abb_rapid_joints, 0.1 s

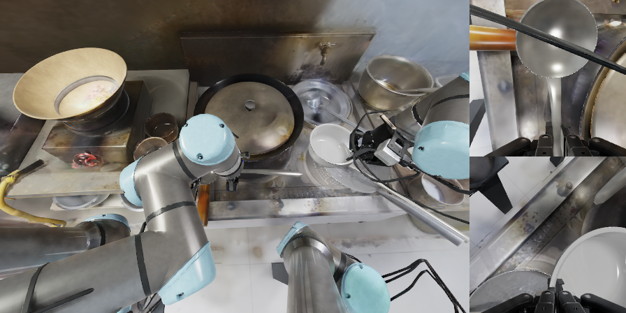R joints 48 -119 122 -93 -80 3, 333 -363 264, 12 12 -99, 70 70 17, 3. L joints 22 -107 125 -123 -81 27, 314 -14 229, 25 -18 -95, 96 -5 26, 12. Camera 80 4 753, 48 -3 -88, -4 -100 1
T_ROB_R: MoveAbsJ [48.2,-118.9,121.5,-93.1,-80.1,3.2], vmax, fine, tool0;
T_ROB_R: g_MoveTo 3.2;
T_ROB_L: MoveAbsJ [21.5,-107.2,124.9,-122.7,-80.5,26.7], vmax, fine, tool0;
T_ROB_L: g_MoveTo 11.7;

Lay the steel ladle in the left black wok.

T_ROB_R: g_MoveTo 0.0;
T_ROB_L: MoveAbsJ [36.2,-112.0,121.9,-120.4,-84.7,36.8], vmax, fine, tool0;
T_ROB_L: g_MoveTo 0.0;
